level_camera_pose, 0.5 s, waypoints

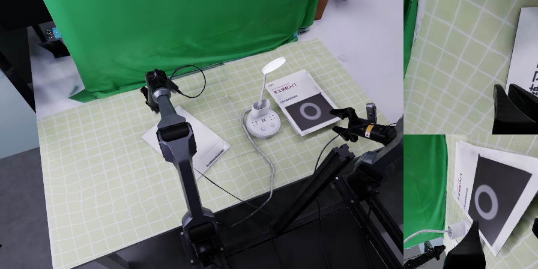R 508 962 639, -55 52 66, 37 86 -37, 76. L -178 971 695, -14 98 14, 74 20 -65, 13. Camera 1040, 0 86 51, 100 0 0
R627741410445552566537586463076 L455743424486598514574520435013

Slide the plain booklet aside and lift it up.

L450754429487598513573518434012
